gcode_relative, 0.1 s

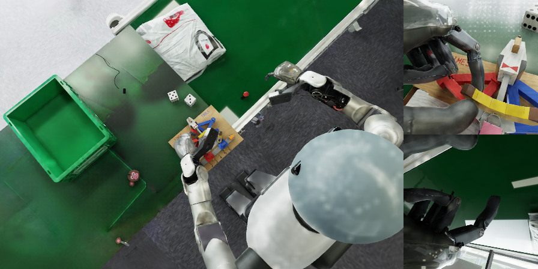R 348 -342 128, 17 18 -97, 98 -1 18, 54, tips 96 90 104, 39 160 136, 15 103 70, -4 109 76, -20 105 68. L 409 47 71, 0 -51 -86, -100 1 0, 9, tips 90 -113 94, 40 -129 128, 15 -102 70, -3 -112 70, -17 -107 70. Camera 246 168 1236, 14 -12 -98, -68 -73 -1

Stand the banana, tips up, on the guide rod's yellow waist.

T1 G91 G1 X0.0 Y0.0 Z0.0 A0.0 B0.0 C0.0 S58.3
T2 G91 G1 X0.2 Y0.2 Z-1.6 A0.0 B0.0 C0.0 S0.0
